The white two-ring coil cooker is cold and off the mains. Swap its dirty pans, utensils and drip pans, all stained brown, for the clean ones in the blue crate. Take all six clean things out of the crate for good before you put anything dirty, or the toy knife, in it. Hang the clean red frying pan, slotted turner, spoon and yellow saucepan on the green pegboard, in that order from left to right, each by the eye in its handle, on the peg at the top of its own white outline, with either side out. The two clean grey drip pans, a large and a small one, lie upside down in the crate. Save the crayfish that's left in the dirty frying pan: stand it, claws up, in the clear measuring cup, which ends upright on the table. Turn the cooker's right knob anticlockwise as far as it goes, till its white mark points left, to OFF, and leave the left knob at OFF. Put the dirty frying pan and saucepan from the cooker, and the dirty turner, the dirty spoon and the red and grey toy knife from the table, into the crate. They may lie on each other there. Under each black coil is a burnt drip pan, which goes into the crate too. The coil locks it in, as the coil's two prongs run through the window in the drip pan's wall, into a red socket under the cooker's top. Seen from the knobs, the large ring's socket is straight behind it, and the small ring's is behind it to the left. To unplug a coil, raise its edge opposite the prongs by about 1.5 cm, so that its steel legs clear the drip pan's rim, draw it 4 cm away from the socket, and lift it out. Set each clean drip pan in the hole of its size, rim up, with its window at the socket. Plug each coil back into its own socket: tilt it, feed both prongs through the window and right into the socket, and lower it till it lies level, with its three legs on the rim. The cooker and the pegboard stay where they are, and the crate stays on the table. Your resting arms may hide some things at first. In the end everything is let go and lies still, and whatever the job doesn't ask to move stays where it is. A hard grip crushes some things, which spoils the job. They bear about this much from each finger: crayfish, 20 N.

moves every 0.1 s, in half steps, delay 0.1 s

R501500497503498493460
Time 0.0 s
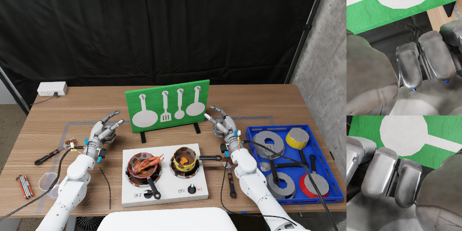C549 R539717440410492543466453419095e586695300 L445716432592491539469547583095e411692292

R503500493506496487460
R505500490512492474467
R508500486516488462481
R512500485518486458495
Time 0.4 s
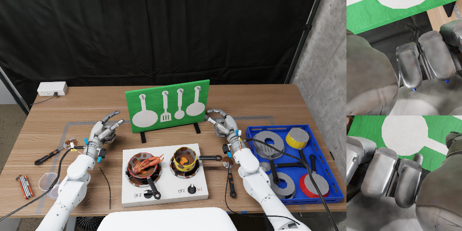C549 R539717438407505537463466414033e589693301 L445716432592491539469547583095e411692292

R512500485517486456500
R511500484519486455500
R510496482521486454500
R511498484519486455500
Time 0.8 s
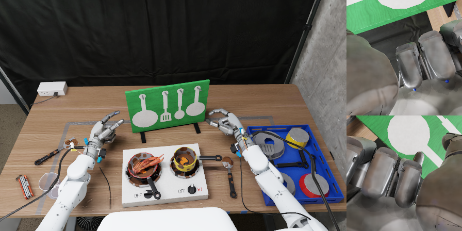C549 R542717434410532530465491407033e597688302 L445716432592491539469547583095e411692292

R509496485519486455500
R509494485519490455500
R510494482519494455500
R509496478518498453500
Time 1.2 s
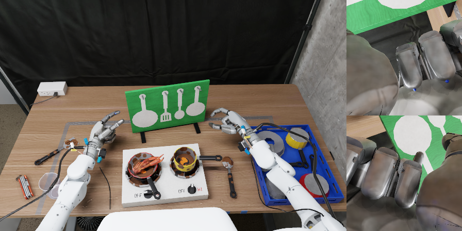C549 R544717431423556531473514405033e604682301 L445716432592491539469547583095e411692292

R508500476515500453500
R508496476516500454500
R508494476518500453500
R510496475518504453500
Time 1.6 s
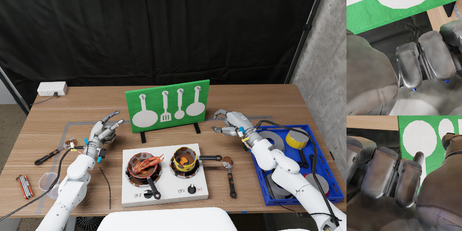C549 R547718427447576539481534408033e612675296 L445716432592491539469547583095e411692292

R509496473516506454500
R510498470516512457500
R510500470514518458500
R508504464512522462500
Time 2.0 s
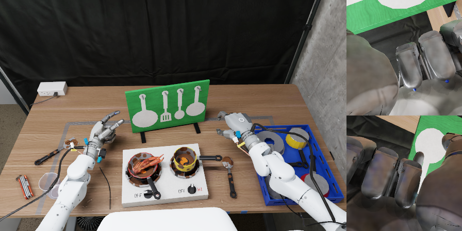C549 R552716424480582553487551415033e616672291 L445716432592491539469547583095e411692292

R507506462512524466500
R513508461509532473500
R515512460507538481500
R514514458505542492500
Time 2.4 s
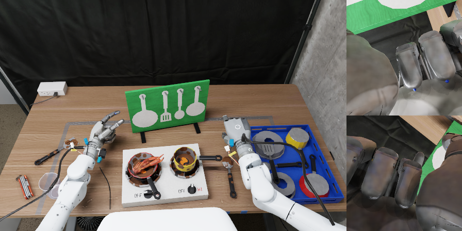C549 R558716418514578562481563425033e612678288 L445716432592491539469547583095e411692292

R519516459501546502500
R522518460497546511500
R525518461496546517500
R528516459492544521500e419562484
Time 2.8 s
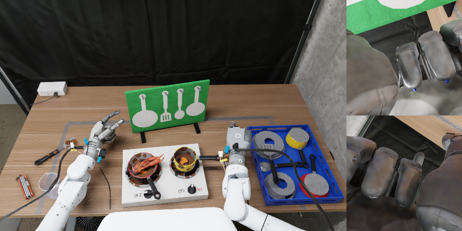C549 R565717409531578554454562437033e600690288 L445716432592491539469547583095e411692292

R530518458491542527500e414560469
R548526449489544531500
R549526443490544532500
R551524435489540535500e426536442
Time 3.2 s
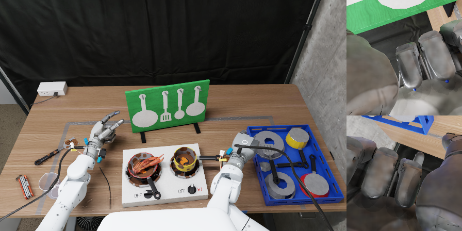C549 R572720400529587540426547451033e585699282 L445716432592491539469547583095e411692292

R553528427488538538500e424532427
R566532409488538538500
R568534401489534540500
R566532397491530539500e464502412
